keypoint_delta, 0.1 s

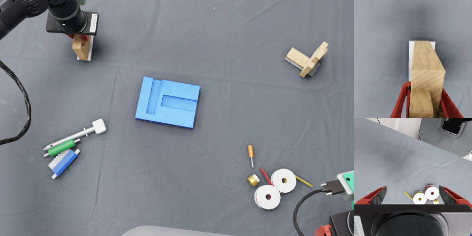R 305 727 -40, -2 99 -10, -97 -4 -23, 98. L -228 853 387, 0 100 0, 100 0 -8, 20. Camera 921, 0 97 22, 100 0 0

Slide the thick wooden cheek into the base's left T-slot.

R500500500 L499495502479500502519500499
